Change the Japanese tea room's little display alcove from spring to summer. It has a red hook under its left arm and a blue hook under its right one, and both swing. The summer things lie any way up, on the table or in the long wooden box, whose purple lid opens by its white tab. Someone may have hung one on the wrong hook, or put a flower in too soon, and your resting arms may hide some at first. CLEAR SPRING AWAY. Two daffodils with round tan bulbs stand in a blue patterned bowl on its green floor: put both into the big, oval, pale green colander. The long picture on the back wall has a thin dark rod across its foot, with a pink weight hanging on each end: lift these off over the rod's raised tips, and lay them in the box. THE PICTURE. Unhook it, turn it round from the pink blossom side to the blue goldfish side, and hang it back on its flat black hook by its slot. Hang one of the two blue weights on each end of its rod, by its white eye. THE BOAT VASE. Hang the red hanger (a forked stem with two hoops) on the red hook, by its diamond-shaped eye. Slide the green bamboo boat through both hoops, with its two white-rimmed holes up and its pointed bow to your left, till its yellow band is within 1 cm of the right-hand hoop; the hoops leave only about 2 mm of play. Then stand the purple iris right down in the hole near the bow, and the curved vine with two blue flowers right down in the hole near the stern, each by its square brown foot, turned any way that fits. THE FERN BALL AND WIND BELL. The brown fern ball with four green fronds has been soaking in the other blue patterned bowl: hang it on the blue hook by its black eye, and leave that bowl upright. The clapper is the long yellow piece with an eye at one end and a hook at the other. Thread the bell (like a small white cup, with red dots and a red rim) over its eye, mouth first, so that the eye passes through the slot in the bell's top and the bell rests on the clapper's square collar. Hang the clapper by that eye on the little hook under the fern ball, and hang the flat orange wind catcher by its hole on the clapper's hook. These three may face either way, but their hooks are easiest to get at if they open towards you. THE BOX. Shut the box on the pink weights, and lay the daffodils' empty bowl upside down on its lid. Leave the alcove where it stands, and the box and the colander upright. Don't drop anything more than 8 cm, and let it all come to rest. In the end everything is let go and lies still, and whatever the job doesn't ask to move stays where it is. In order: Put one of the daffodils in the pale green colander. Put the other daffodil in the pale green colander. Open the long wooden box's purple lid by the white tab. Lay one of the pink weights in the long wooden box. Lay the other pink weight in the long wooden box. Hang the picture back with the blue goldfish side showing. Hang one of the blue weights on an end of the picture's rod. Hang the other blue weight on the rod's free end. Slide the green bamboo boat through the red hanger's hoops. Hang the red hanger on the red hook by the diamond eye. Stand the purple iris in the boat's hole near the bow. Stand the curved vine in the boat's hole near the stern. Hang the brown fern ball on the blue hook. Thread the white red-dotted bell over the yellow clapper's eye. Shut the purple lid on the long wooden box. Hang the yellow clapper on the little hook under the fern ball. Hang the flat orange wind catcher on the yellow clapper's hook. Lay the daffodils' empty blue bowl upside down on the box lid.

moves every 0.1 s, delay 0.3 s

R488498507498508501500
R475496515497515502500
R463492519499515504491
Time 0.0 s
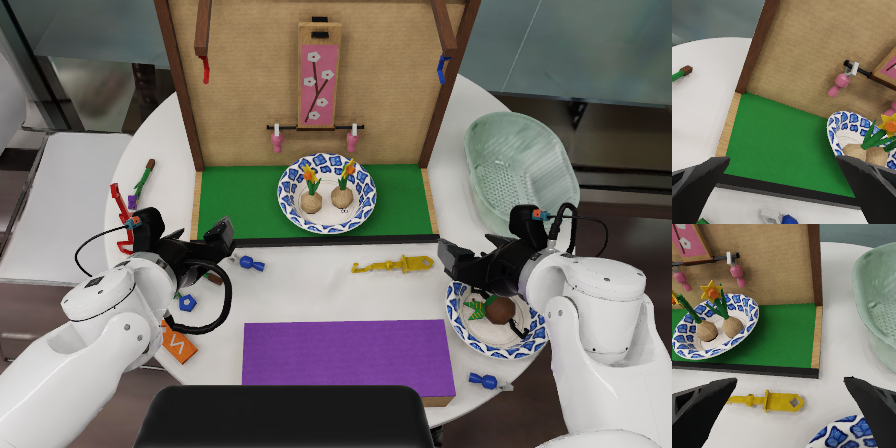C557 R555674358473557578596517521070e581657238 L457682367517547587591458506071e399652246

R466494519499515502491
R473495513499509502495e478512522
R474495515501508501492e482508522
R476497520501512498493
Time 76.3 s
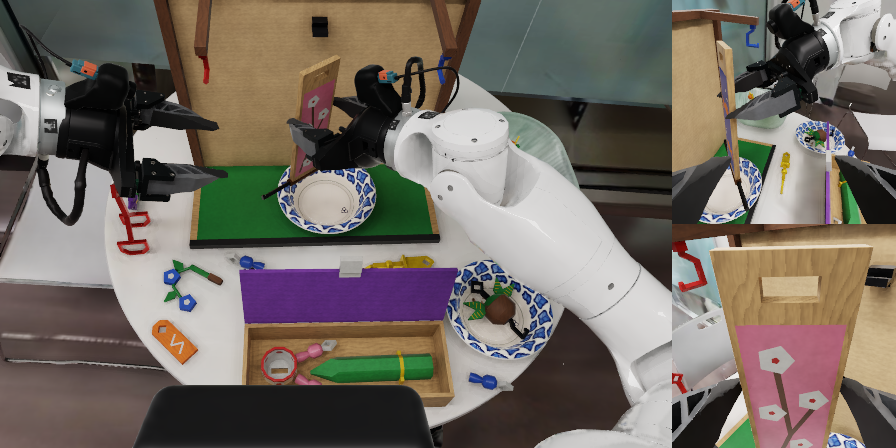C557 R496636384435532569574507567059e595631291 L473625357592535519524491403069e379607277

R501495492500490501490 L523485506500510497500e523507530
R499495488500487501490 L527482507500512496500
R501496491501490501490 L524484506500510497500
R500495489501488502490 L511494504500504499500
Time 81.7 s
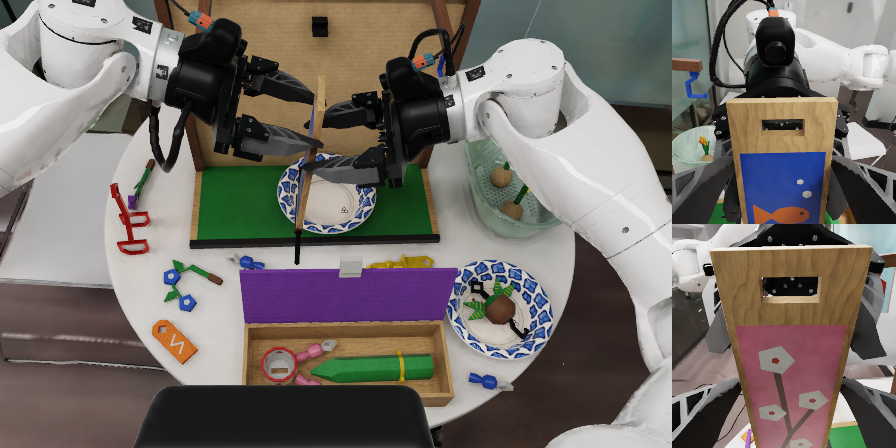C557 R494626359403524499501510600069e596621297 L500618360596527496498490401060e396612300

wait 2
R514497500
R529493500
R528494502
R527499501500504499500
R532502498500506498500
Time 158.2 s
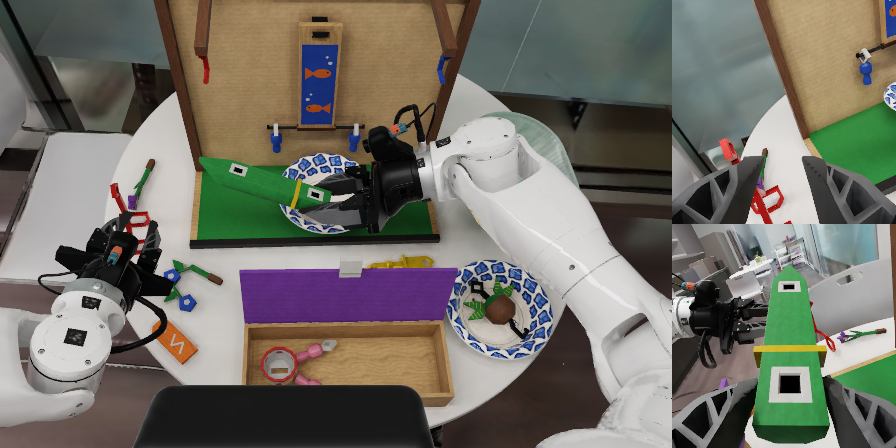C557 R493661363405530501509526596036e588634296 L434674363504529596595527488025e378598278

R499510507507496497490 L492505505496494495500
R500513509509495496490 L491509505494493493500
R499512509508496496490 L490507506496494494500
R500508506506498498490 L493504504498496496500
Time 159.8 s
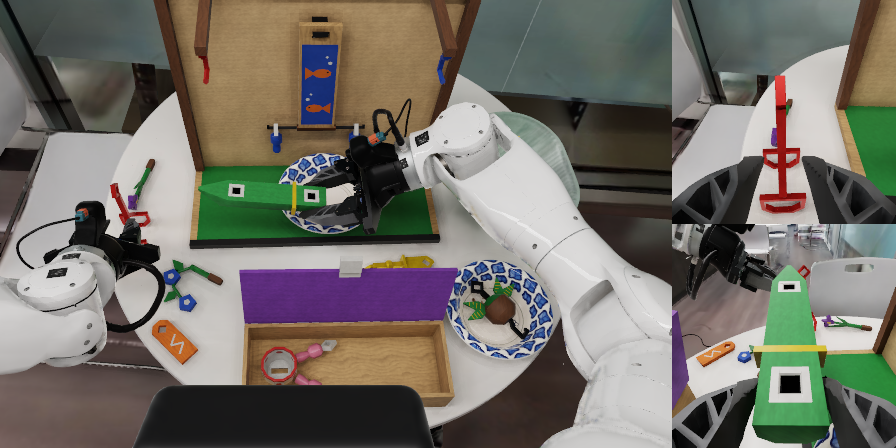C557 R493671370408540498498500600036e582633303 L424683368489550586599501512024e379598280

hold
L499506510
L498510517
L497509518
L498507513500499499500
L499505510
L499504509
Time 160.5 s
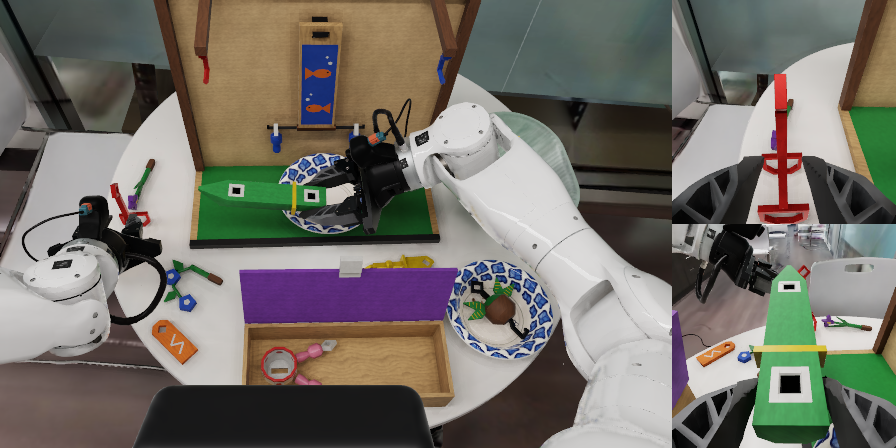C557 R493671370408540498498500600036e582633303 L423686373489550586599501513024e381599283

L499504508
L499504507
L499503507
L499503507
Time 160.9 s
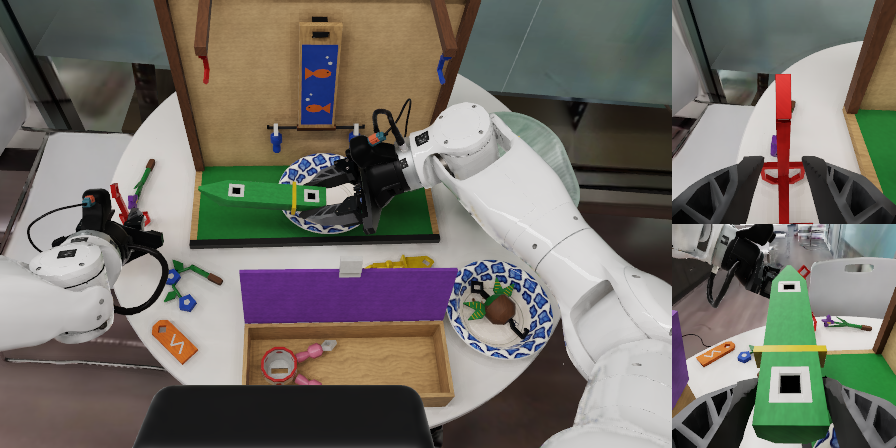C557 R493671370408540498498500600036e582633303 L422689377488550586599500513024e382600286

L500503506
L500502504
L500500502500500500476
L500500500500500500476
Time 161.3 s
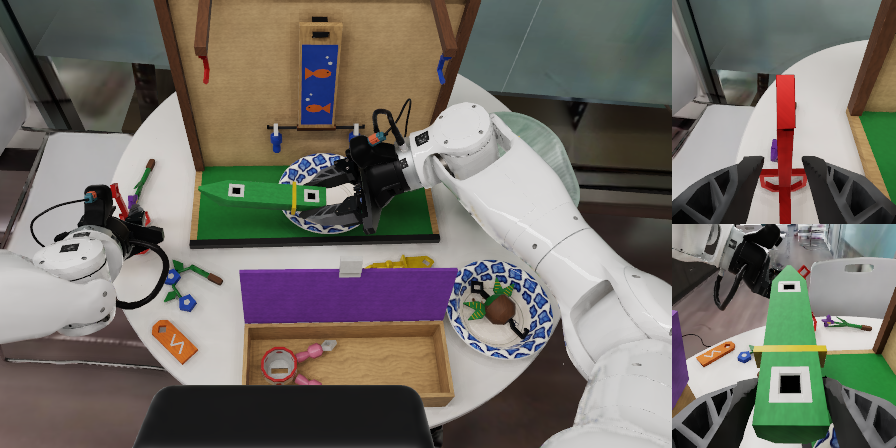C557 R493671370408540498498500600036e582632303 L422690379488550586599500513024e383600287

L501500500500500500490
L501500500501500500495
L500500500501500500495
L500500500500500500495
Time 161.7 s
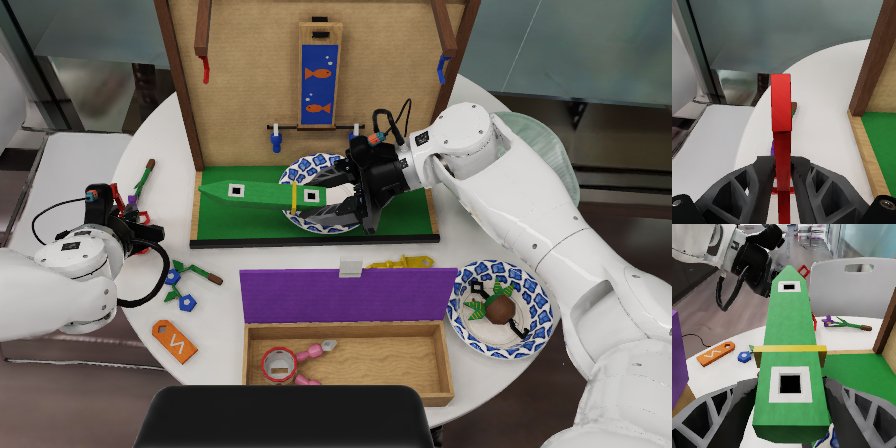C557 R493671370408540498498500600036e582632303 L422690380488550586599500514006e384600288

hold
hold
hold
hold
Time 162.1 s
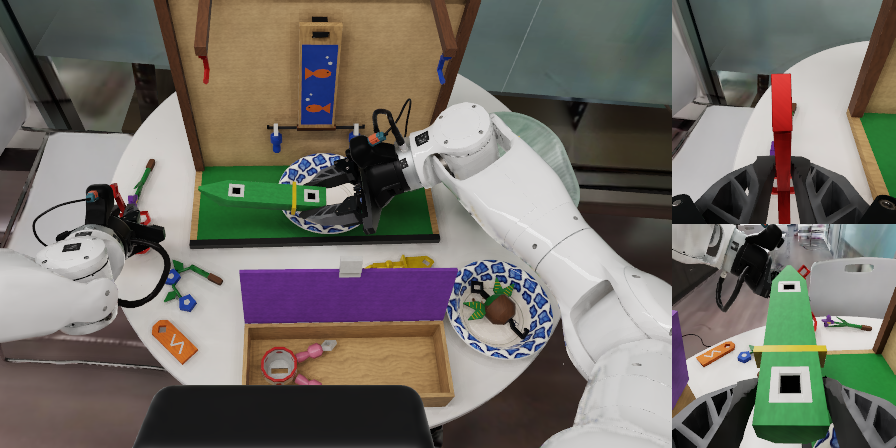C557 R493671370408540498498500600035e583632302 L422690380488550586599500514006e383600287

R513502504502500499490 L501485499500502500495
R527504508503501497490 L502470499
R535498507503502496490 L509470499501508499495
R534489503502502496490 L516479496501514499495
R525487501501502497490 L511488495500511500495
R521482496500501497490 L512489495500511500495
R521477491499501496490 L515486495501514499495
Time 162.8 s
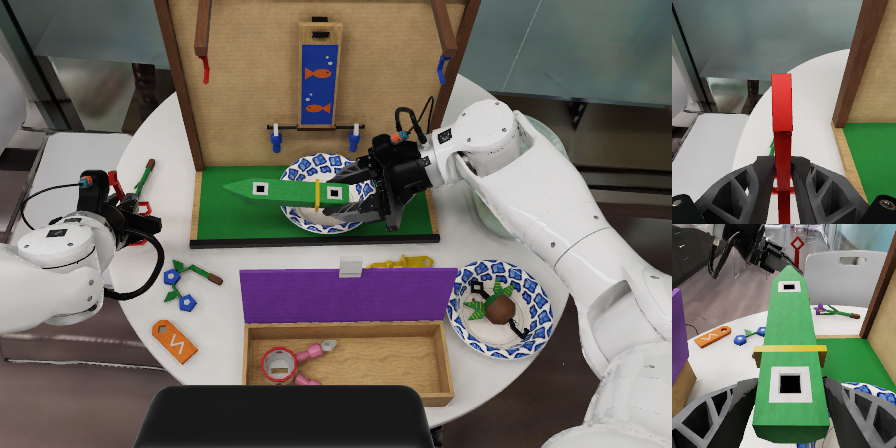C557 R505670372411545502500496600035e587629300 L426680379499550587600500501006e380596281

R518478493500501497490 L511488496501511499495
R511480487499499498490 L512487495500513500495
R508480481497499498490 L518484493500517500495
R502484479497499499490 L517481494501517499495
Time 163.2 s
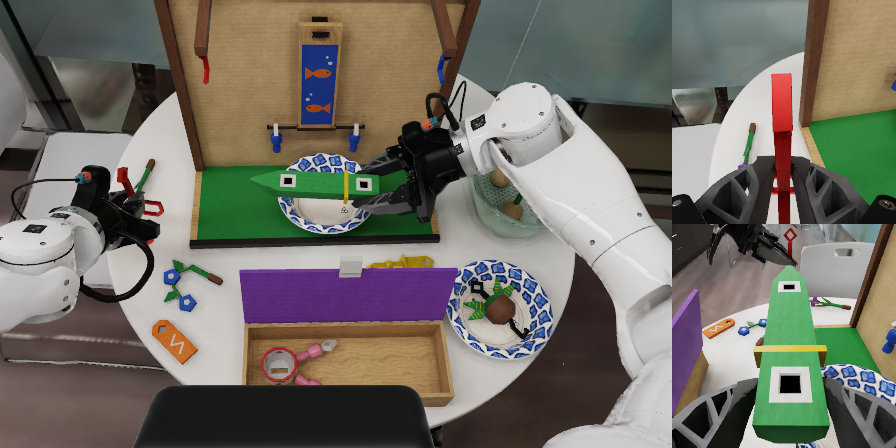C557 R514663370413549504502497600035e594625297 L431676377514550586599499485006e377595275

R495491477498497499490 L518482494501518499495
R495497485 L517482494501518500495
R498499495 L516481494501518500495e497502492
L517480495501518500495e498502495
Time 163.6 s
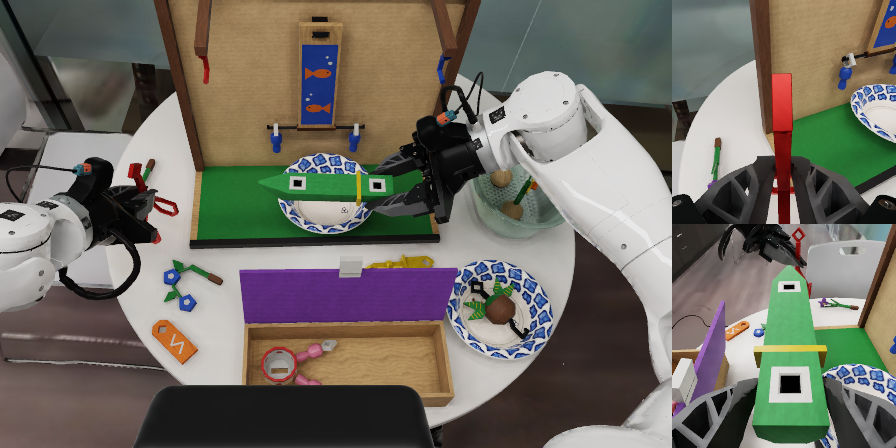C557 R515657362414552500500501600035e598622294 L440669374537550578591499458006e375594270

L516481496501517500495
L517481495501517500495
L518481495501518500495
L518481495501518500495
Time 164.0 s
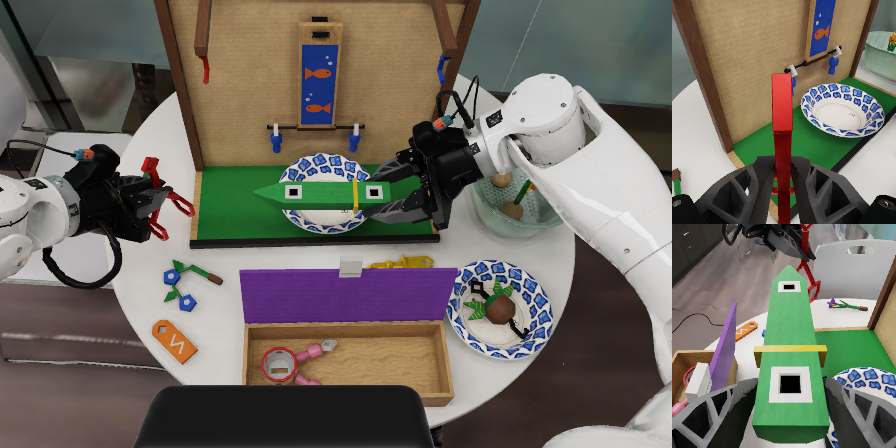C557 R515657361414552499499501600035e599622293 L447663370557550565576499435006e375593269

L517481495501518500495
L517481495501518500495
Re502494501 L517481495501518500495
Re502494501 L517481495501518500495
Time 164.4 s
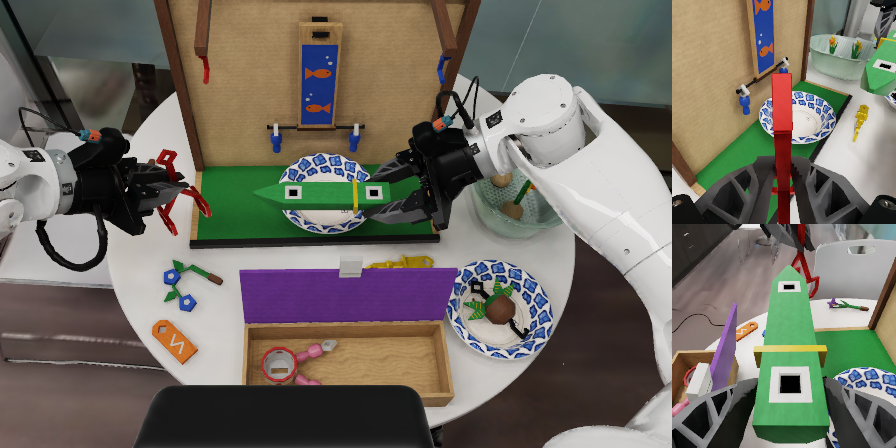C557 R515657361414552499499501600035e599621293 L456655367573550547555498417006e376591273

L517482495501518500495
L509489498501510500495
L507490499501508500495
L510489496501512500495
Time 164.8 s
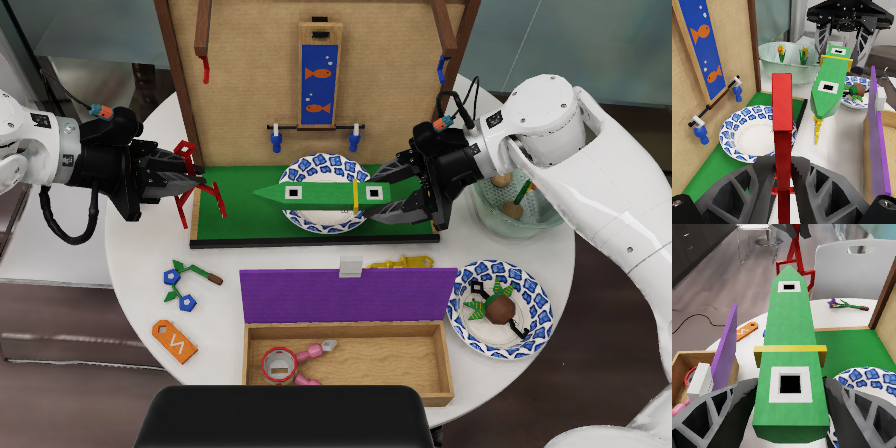C557 R515657361414552499499501600035e599620293 L463648364583549525530498405006e380588280

L511488497501512500495
L505494500501506500495e504503507
L504495500501504500495e503504505
L505494497500506499495
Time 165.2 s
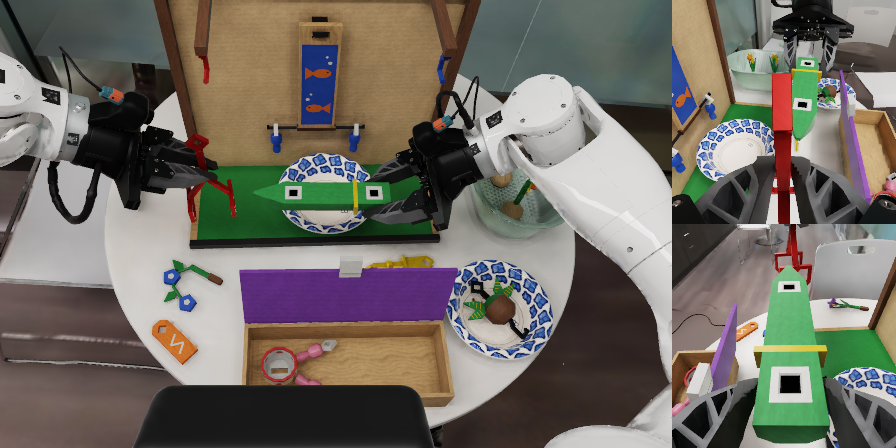C557 R515657361414552499499501600035e599620293 L467644362586549513516498401006e383586285

L506494498500506499495
L505496499500504500495
L505496499500504500495
L505495498501505500495
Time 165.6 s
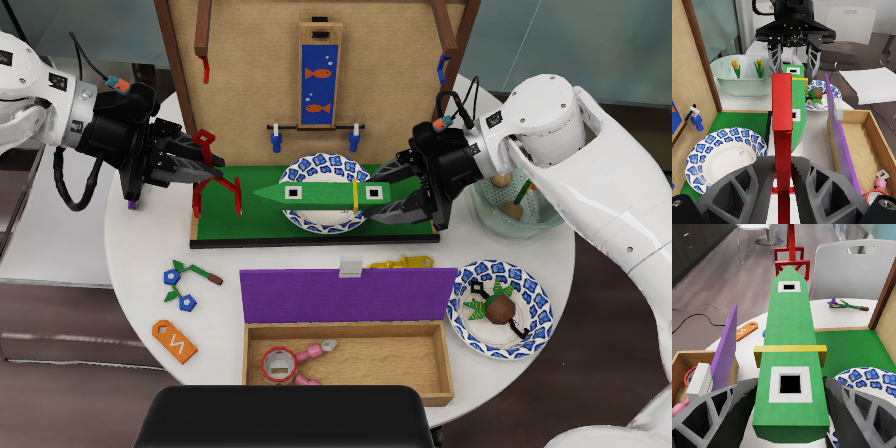C557 R515657361414552499499501600035e599620293 L469642361587548507509499400006e385586288

L504494499501505500495
L502496499500503500495
Re502495501 L501498501
Re502495501
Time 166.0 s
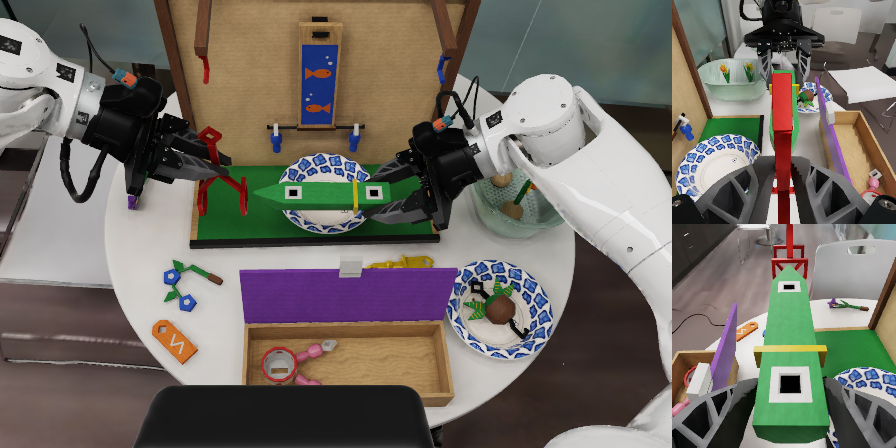C557 R515657361414552499499501600035e599620293 L471641361587549502503499400006e386586291

hold
hold
hold
hold
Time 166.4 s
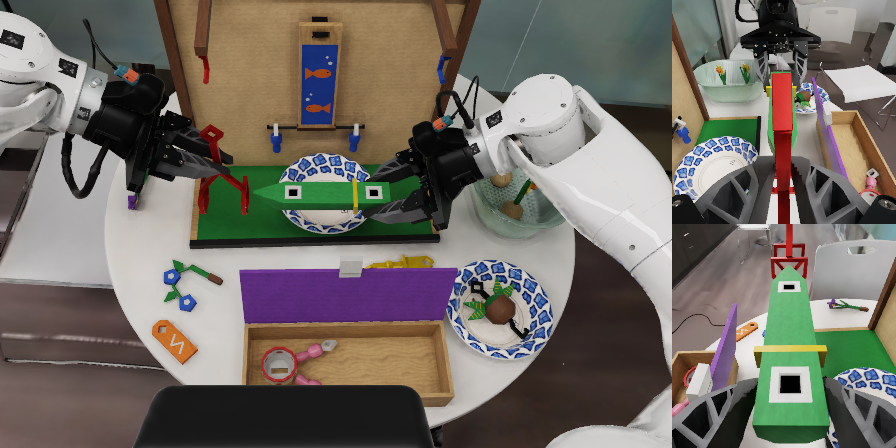C557 R515657361414552499499501600035e600619293 L471640361587549501502499400006e387585291

R491500500499501500490
R482500500
R476499498
R476500499
R486500499
R488501499
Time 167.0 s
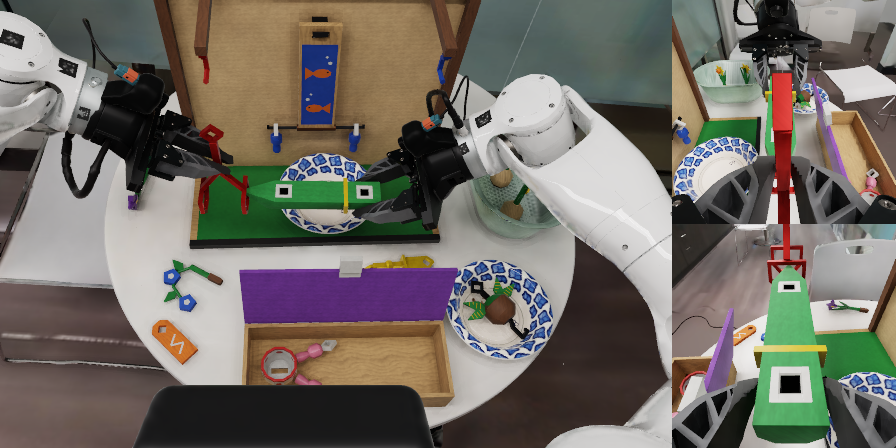C557 R509657361414552499500502600035e598620295 L471640361587548501501499400006e387585292

R487501501
R485500499
R492500499
R494501500
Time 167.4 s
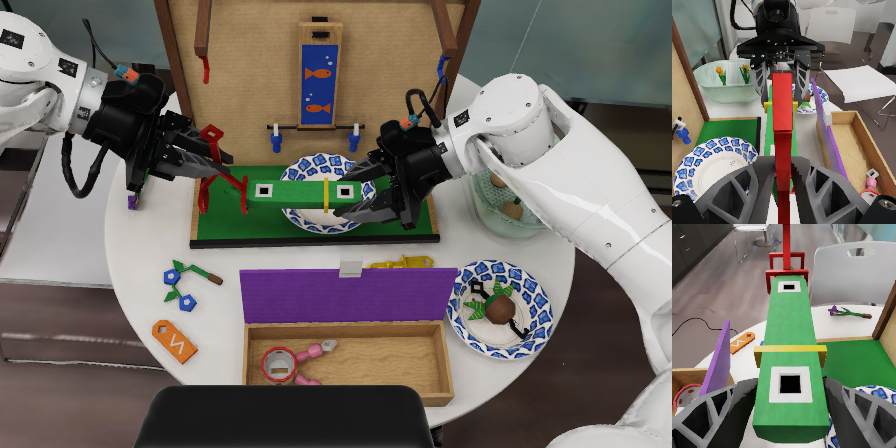C557 R503657361414552499500502600035e596621297 L471640361587548501501499400006e387585292

R493501500
R492501500
R493500500
R493500500
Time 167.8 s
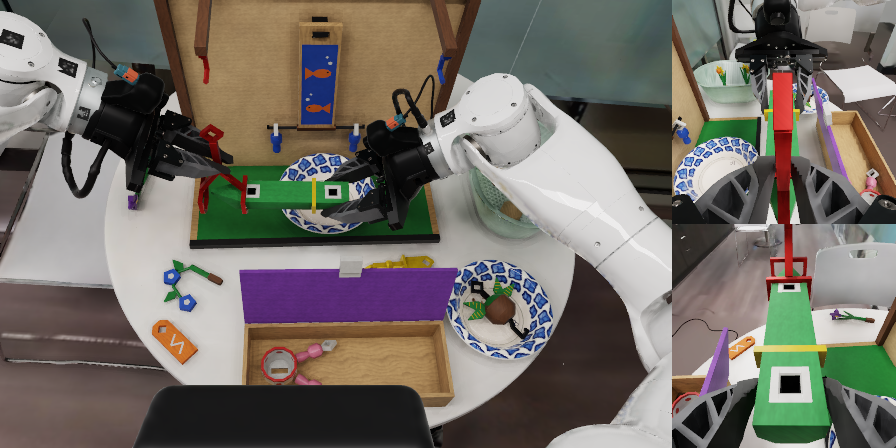C557 R500657361414551499500502600035e595622298 L471640361587548501501499400006e387585292

R493501500
R494501499
R497500499
hold
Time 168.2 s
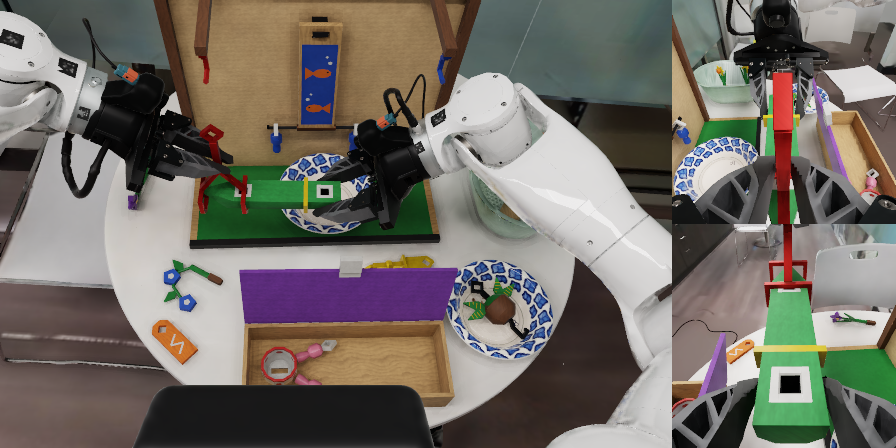C557 R497657361414551499500502600035e594622299 L471640361587548501501499400006e387585292

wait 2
R491501500
R482501501501500500490
R478501500
R479500499
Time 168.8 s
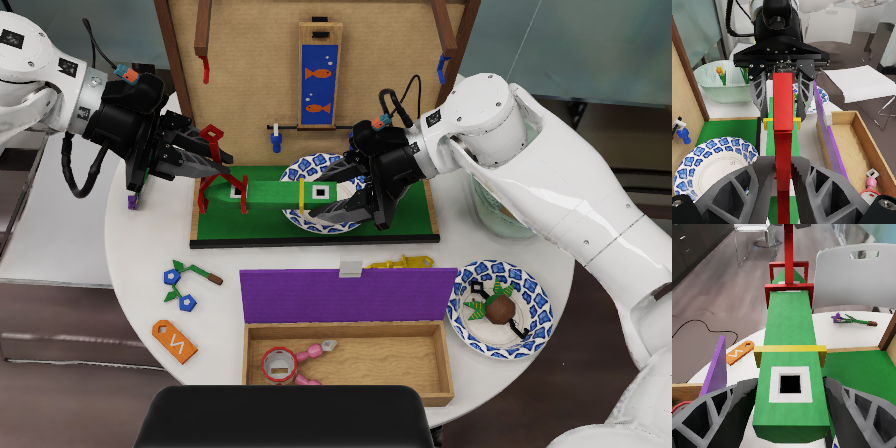C557 R495657361414552499500502600035e592623300 L471640361587548501501499400006e387585292

R481500499
R484500500
R488501500
R494501501
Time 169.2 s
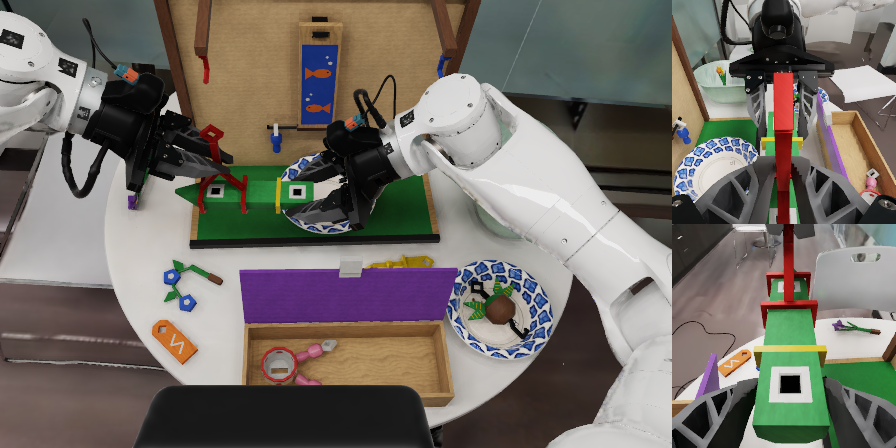C557 R487657361414552500500501600035e589624302 L471640361587548501501499400006e387585292

R495501501
R494501501
R494501501
R494501501
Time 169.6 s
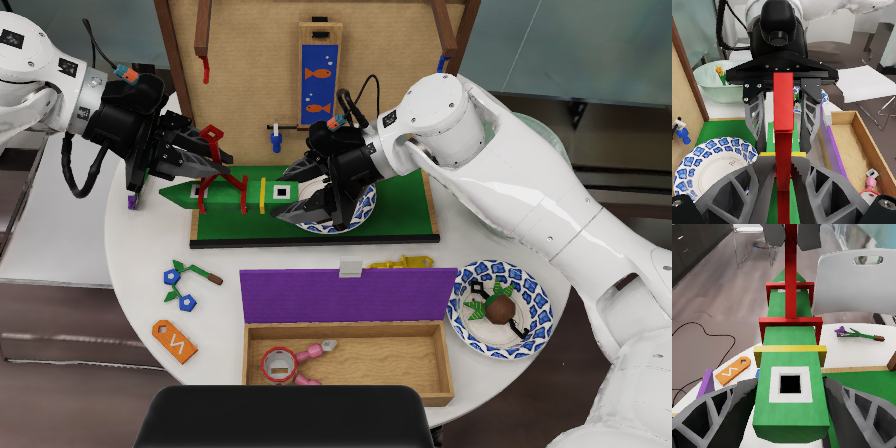C557 R483657360414551499500501600035e586625304 L471640361587548500501499400006e387585292

R494501501
R494501501
R497501501
hold
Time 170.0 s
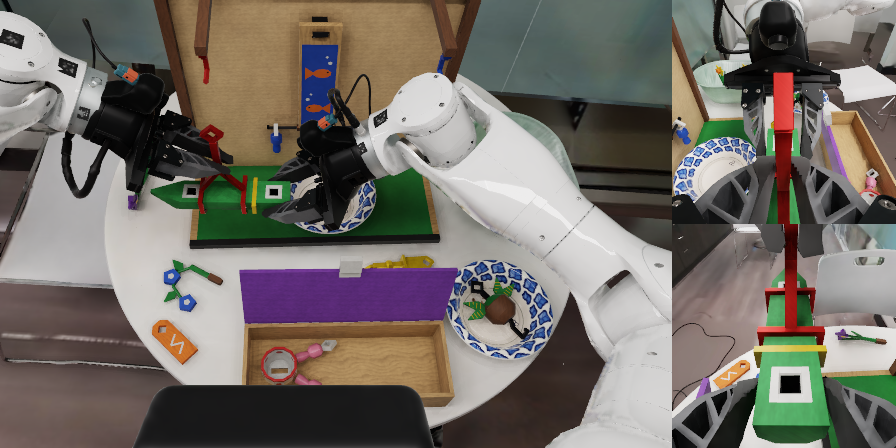C557 R480657360414551499500501600035e585625305 L471640361587548500501499400006e387585292

hold
hold
hold
hold
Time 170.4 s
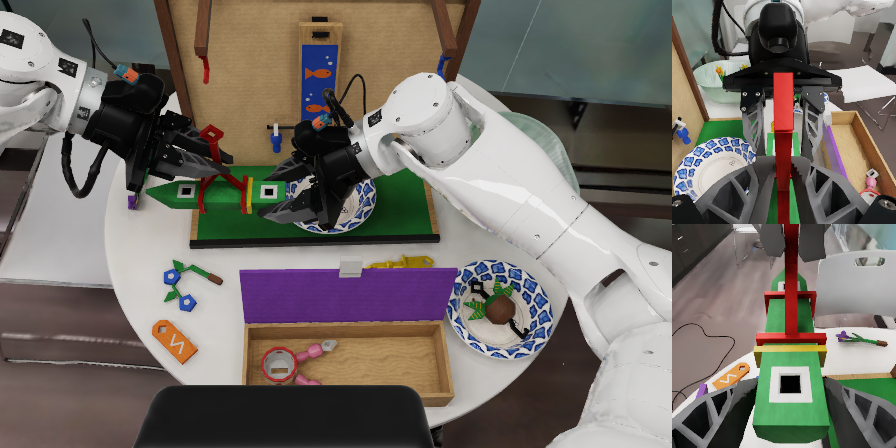C557 R479657361414552500500501600035e584625306 L471640361587548501501499400006e387585292

hold
R500500500500500500521
R500500500500500500521
R500500500500500500517
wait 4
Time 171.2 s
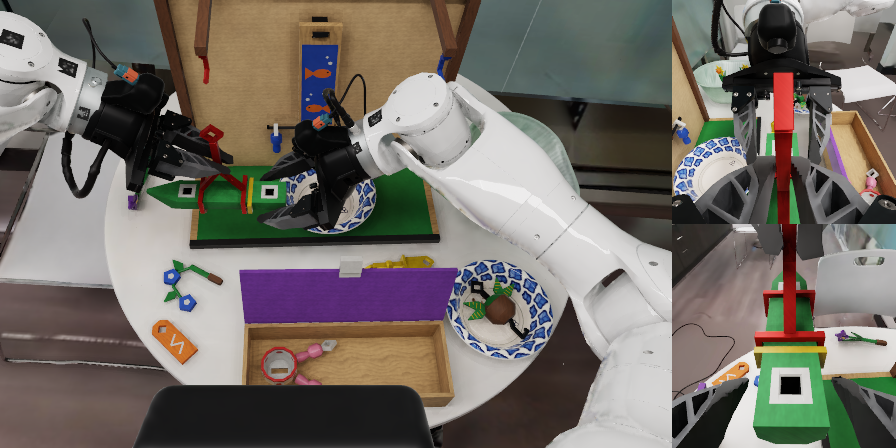C557 R479657361414552500500501600055e585625305 L471640361587548501501499400006e387585292

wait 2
R513493500
R525485499
R520487501
R521491498501504501500
R529493495500507501500
R533495496500508500500
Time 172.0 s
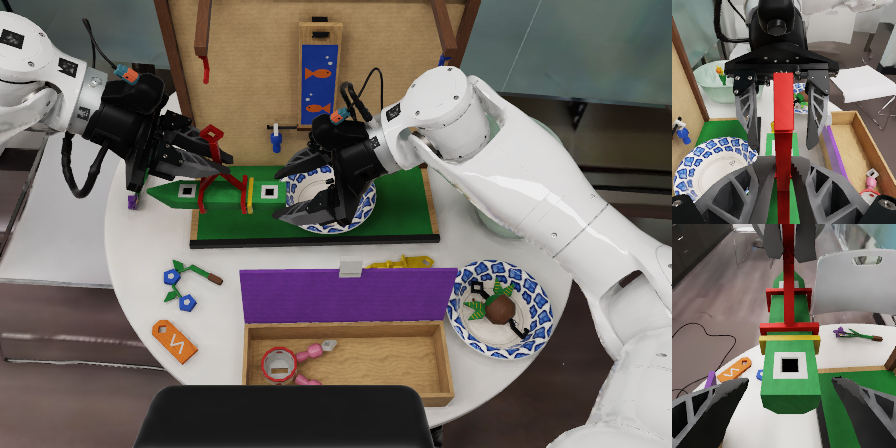C557 R486654361415552500501501600055e589623302 L471640361587548501501499400006e387585292

R531496494501509501500 L493500505499500501495
R534498493501511501500 L486500510498499502495
R536499493500512500500 L482500513498497503495
R522499495500508500500 L488500508499498502495
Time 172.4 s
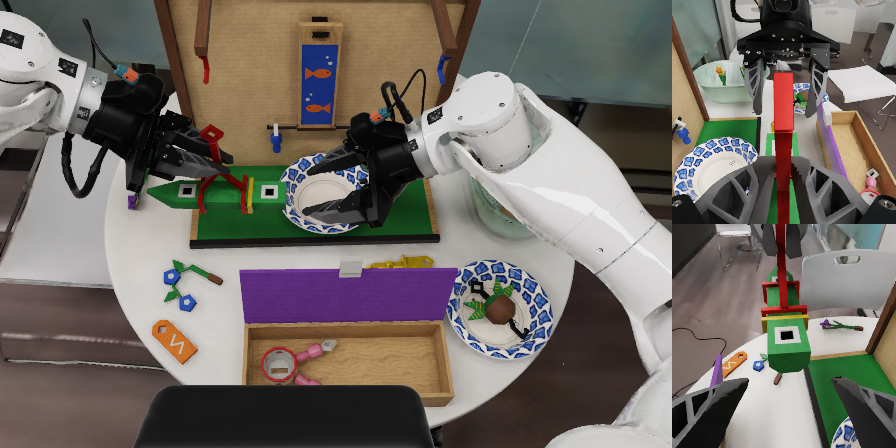C557 R498651360414550511512500599055e598621294 L471640361587549500501498400006e387585292

R522500494500508500500 L495499513501499500495
R529499493500510501500 L499499519501499498495
R536499493501512500500e518483463 L499499523502499498495
R522500495501507500500e511489476 L499499515
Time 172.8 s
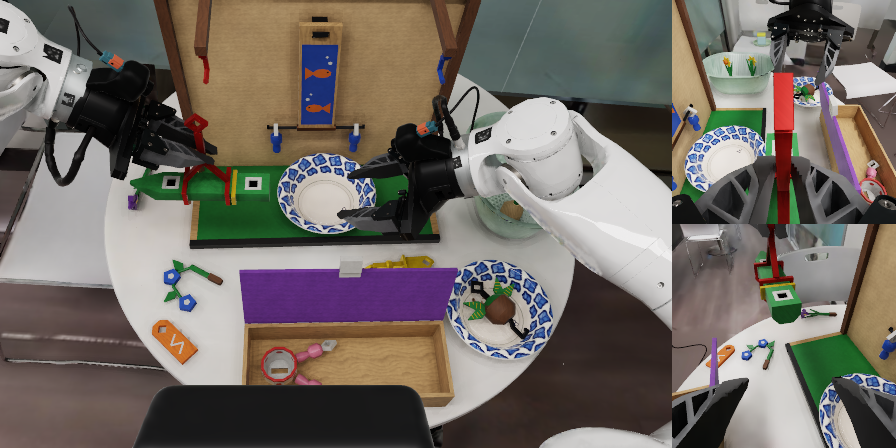C557 R510651358416550523527501596055e607617282 L466640366586551501503497400006e389585294

R522499494500507500500 L501499514
R530499494500511501500 L504500518501499500495
R536500493501512500500 L505500521502498501495
R522501494500507499500 L502499514
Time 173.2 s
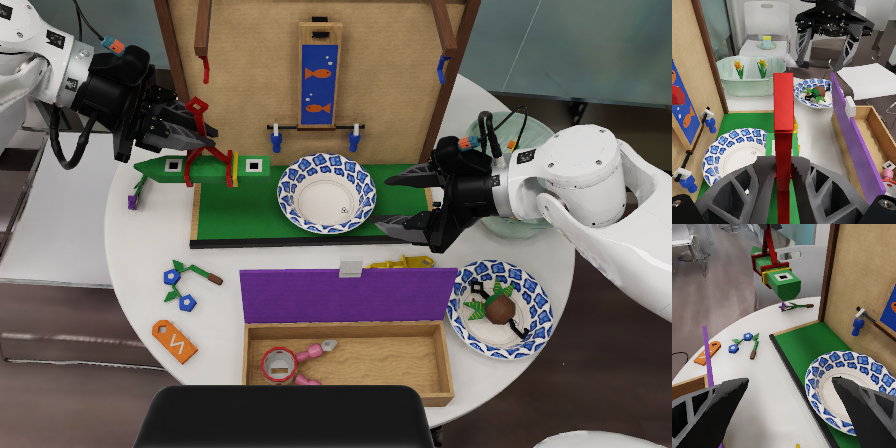C557 R521650357420549535540501592055e612610271 L466640373587550503504499400006e393586298

R522501494500507499500 L500499506
R529499494500511501500
R535501493500512500500
R522502493500507500500
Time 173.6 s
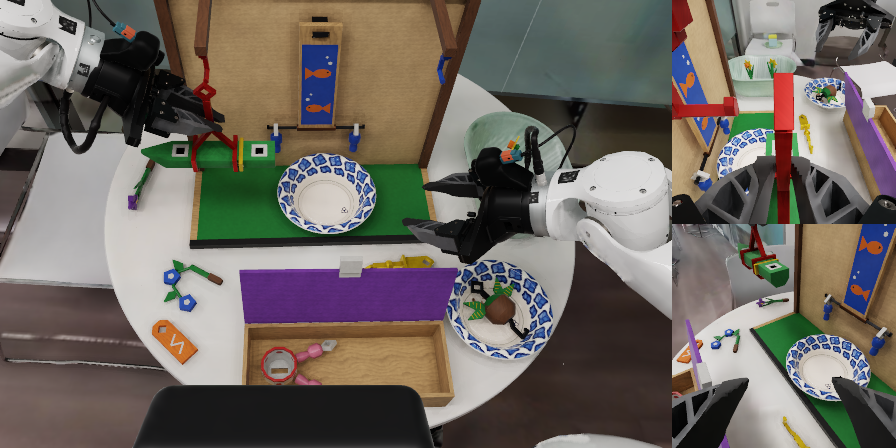C557 R533649356425548547553500585055e616598261 L467640379586550505506500400006e396586302

R518502494499506500500
R517501495499506500500
R517501496500506499500
R513501496500505500500
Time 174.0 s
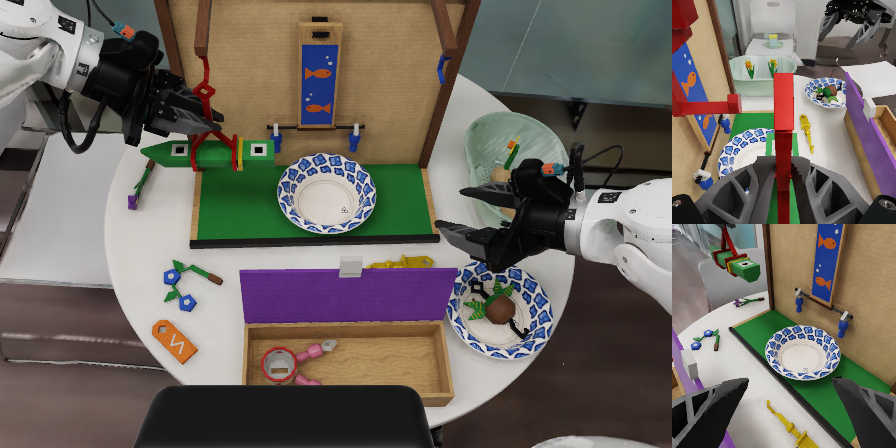C557 R544649354432547556564500577055e616587254 L467640379586550505506500400006e396586302

R510500496500503501500
R508500497500503500500
R506500498e497489498
R505499498500502500500
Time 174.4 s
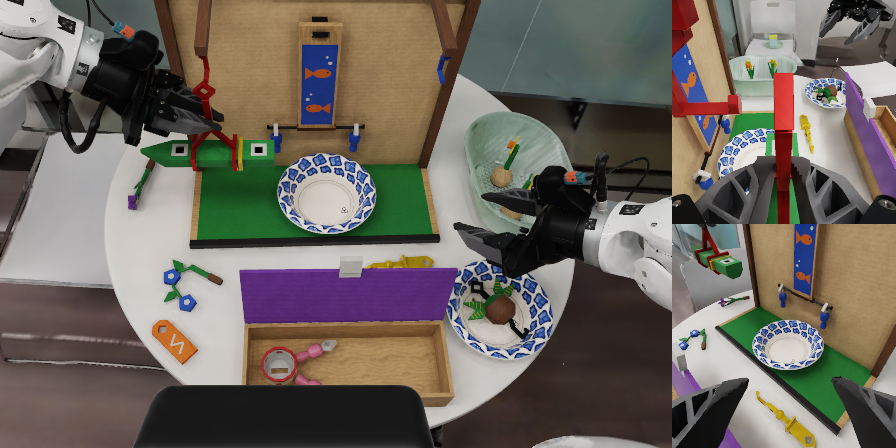C557 R550649353436547561569500572055e615581250 L467640379586550505506500400006e396586302

R506500498
R505500498500502500500
R505501498
R502500498
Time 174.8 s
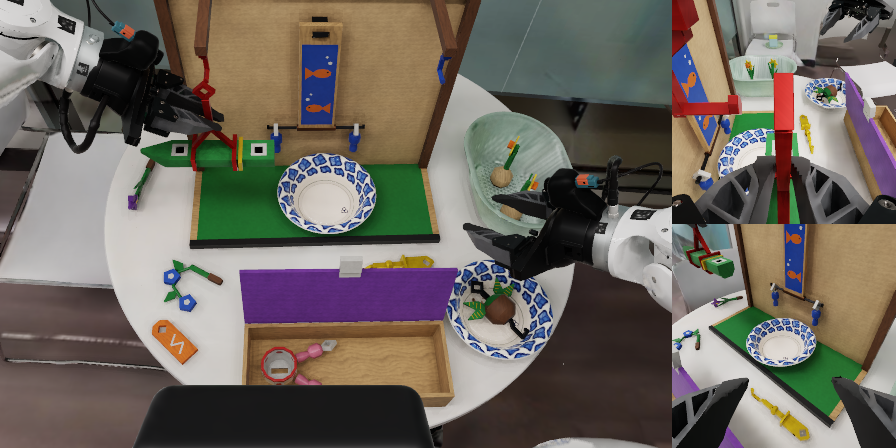C557 R553649353439547563572499570055e614578249 L467640379586550505506500400006e396586302

hold
hold
hold
L501500504
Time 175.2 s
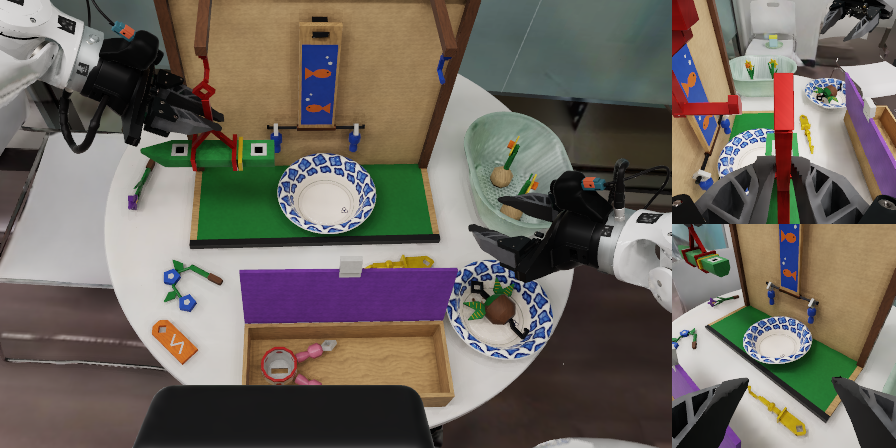C557 R555649353440547564573500569055e613577249 L467640379586550505506500400006e397586302

L501501509
L500501511
L499500510
L499500509
L499500509
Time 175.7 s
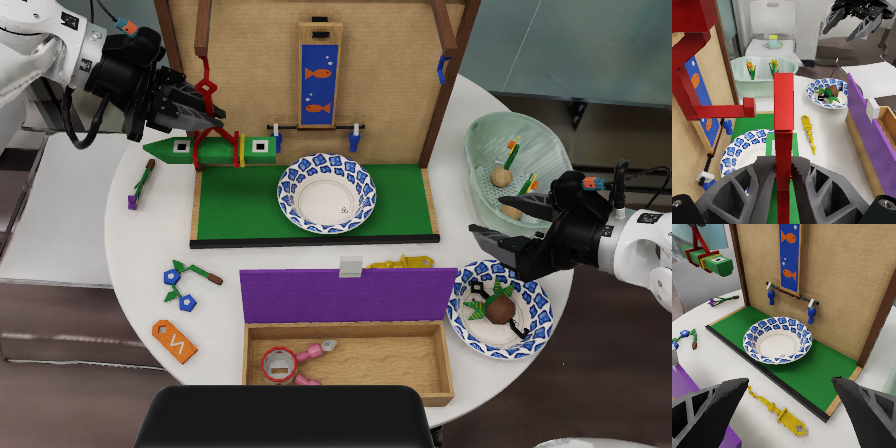C557 R555649353440547564573500569055e613577249 L467640381586550505505500400006e399587304

L499500506
L500500505
L500500506
L500500505
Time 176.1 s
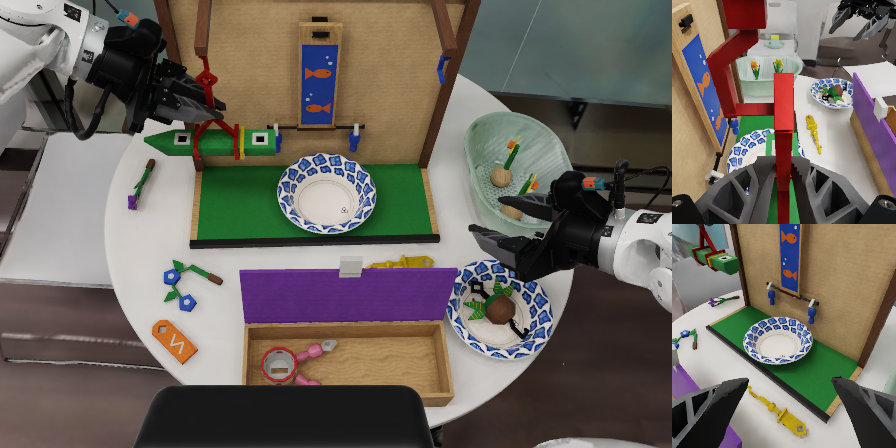C557 R555649352440547564573500569055e613577249 L467640384586550505506500400006e402588306

L499503503
L499506501
L500505500
L500502500
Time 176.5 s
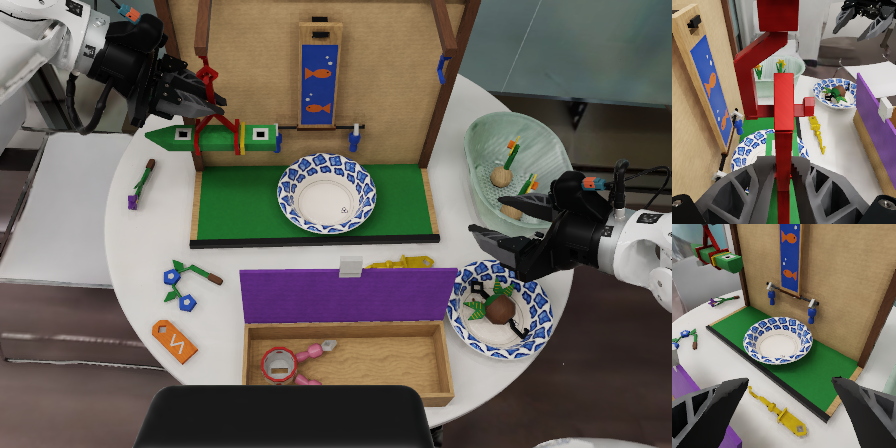C557 R555649352440547564573500569055e613577249 L467640386586550505506501400006e403589308

hold
hold
hold
hold
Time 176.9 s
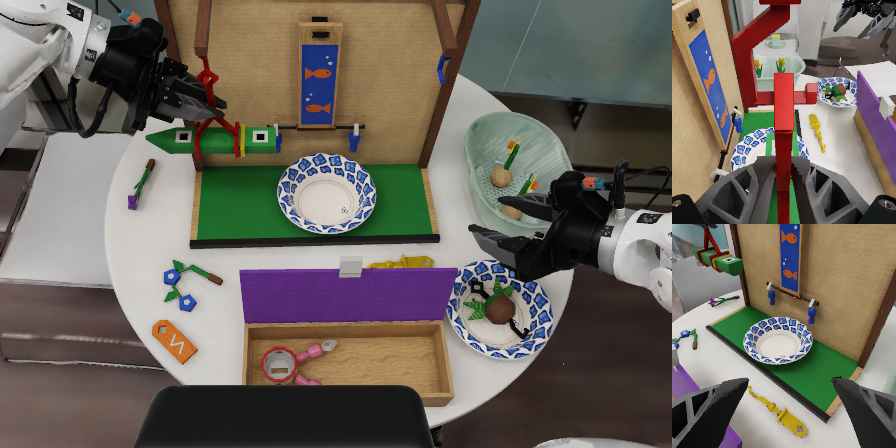C557 R555649352440547564573500569055e613577249 L467641386586550505506500400006e403589308

hold
L500500500500500499516
L500500500500500499516
L499501500499500500512
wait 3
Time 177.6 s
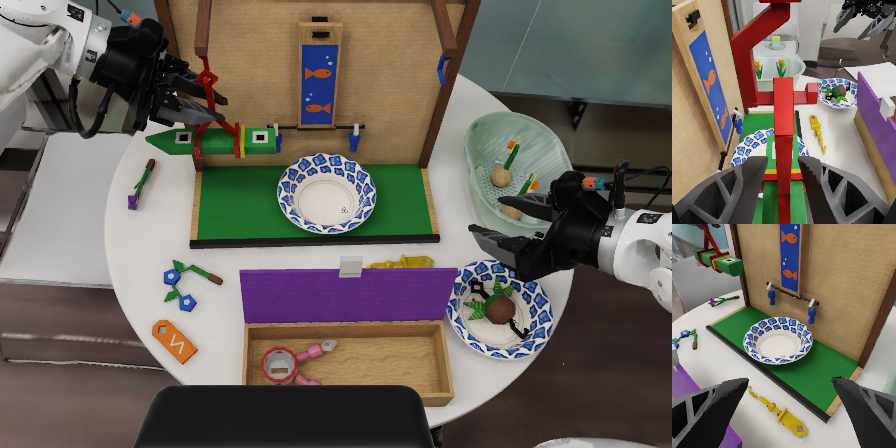C557 R555649352440547564573500569055e613577249 L467641386587550505506500400020e404589308

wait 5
L487492500
L474485499
L479487502
L478495498501494500500
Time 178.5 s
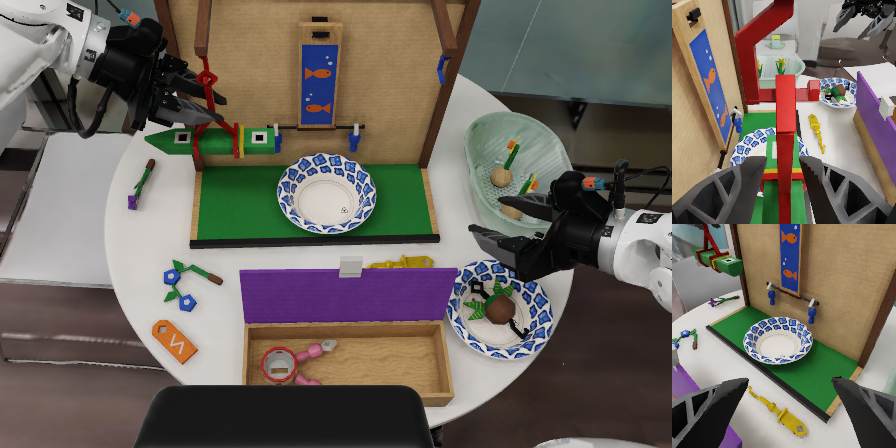C557 R555649352440547564573500569055e613577249 L466641385587550503504499400021e403589307

L471500493501491500500
L474501493501493500500
L479507492501491499500
L474514491501485499500
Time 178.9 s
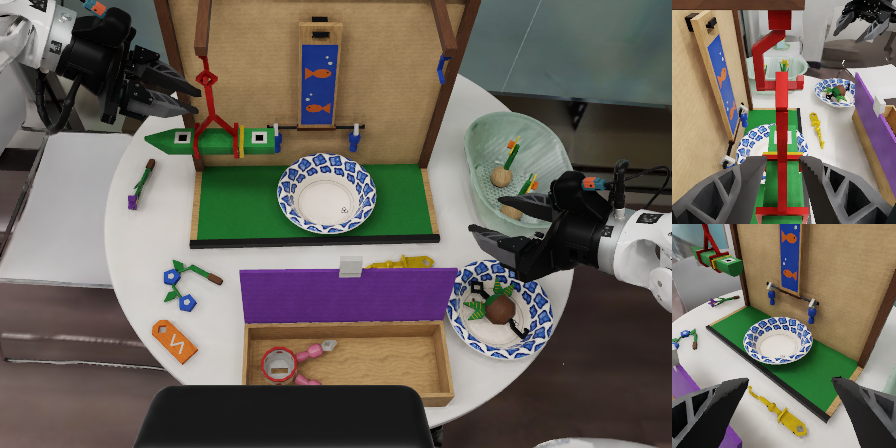C557 R555649352440547564573500569055e613577249 L454637385586549511513500401021e397588302

L478513491500489500500
L484514492500489499500
L479518496502484499500
L483516494500490499500
